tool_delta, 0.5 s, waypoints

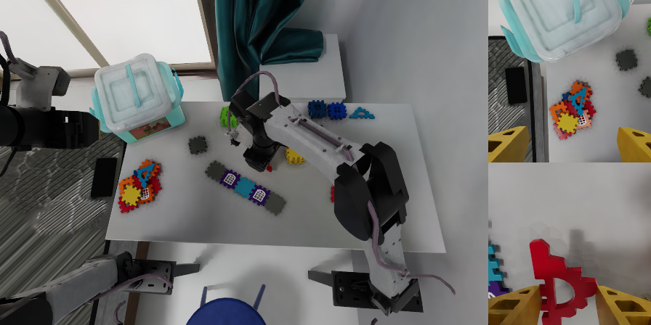R 28 673 275, 0 100 0, 53 0 85, 36. L -339 410 237, 3 88 47, 100 0 -8, 60. Camera 719, -4 93 36, 100 4 0

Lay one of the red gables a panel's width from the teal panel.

R504504520501500499486 L500500500500500500501
